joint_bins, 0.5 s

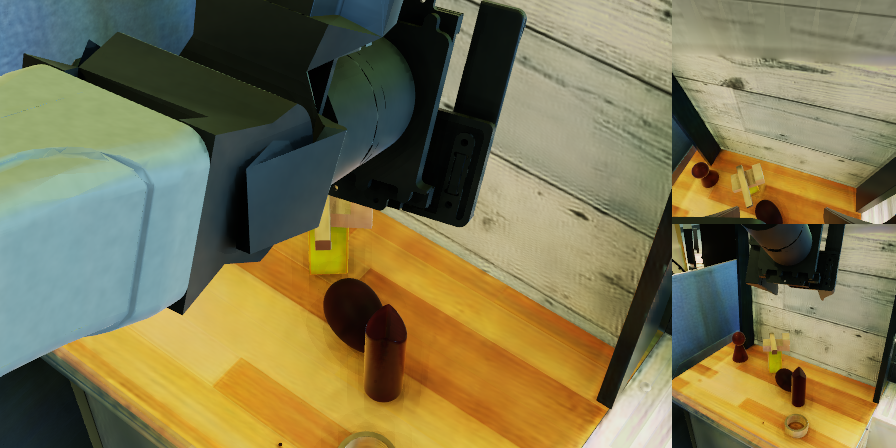R joints 8 72 46 -7 -7 -4, 361 68 223, 82 23 -53, 27 -96 0, 73. Camera 28 -160 627, 51 41 -76, 62 -78 0

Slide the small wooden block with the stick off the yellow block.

137 166 101 200 107 118 250
